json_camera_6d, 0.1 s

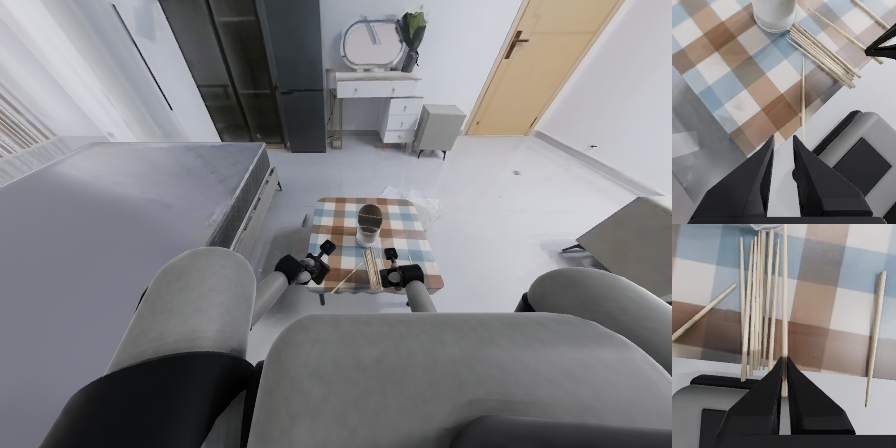R 214 224 780, -4 30 95, 100 -7 6, 5. L -43 177 727, 38 27 88, 73 50 -47, 22. Base. Camera 772, -1 -69 -73
{"right": {"position": [0.214, 0.224, 0.780], "rotation": [-0.088, -0.950, 0.299, 0.995, -0.073, 0.061], "gripper": 0.005}, "left": {"position": [-0.043, 0.177, 0.727], "rotation": [0.567, -0.823, 0.005, 0.729, 0.499, -0.469], "gripper": 0.022}, "base": [0.000, 0.000, 0.000]}

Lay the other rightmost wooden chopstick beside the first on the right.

{"right": {"position": [0.214, 0.222, 0.778], "rotation": [-0.088, -0.951, 0.295, 0.995, -0.073, 0.062], "gripper": 0.000}, "left": {"position": [-0.043, 0.177, 0.726], "rotation": [0.567, -0.823, 0.004, 0.729, 0.500, -0.469], "gripper": 0.022}, "base": [0.000, 0.000, 0.001]}
